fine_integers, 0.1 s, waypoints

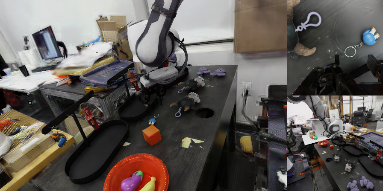R 601 13 53, 0 2 -100, 56 83 2, 52. Camera 243 539 449, 54 -70 -46, -84 -50 -22
60085,1331,5277,-9262,-29989,-296,5216

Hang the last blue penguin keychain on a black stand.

60101,1718,3533,-11450,-29281,41,5208
